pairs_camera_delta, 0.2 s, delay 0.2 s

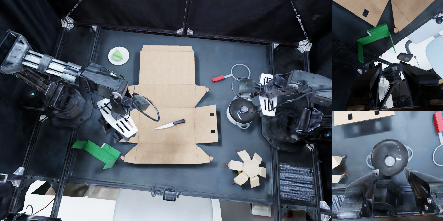R 325 -25 797, -18 26 95, 12 -95 28, 51. L -177 85 691, -27 61 74, 68 67 -31, 36. Camera 897, 1 -29 -96

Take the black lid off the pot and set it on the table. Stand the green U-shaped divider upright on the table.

R: position x=+2 y=+3 z=+4 rotation rx=-0.2 ry=+0.6 rz=-0.6 grip=-1 | L: position x=-18 y=+50 z=+20 rotation rx=-5.3 ry=-13.3 rz=-9.2 grip=-1
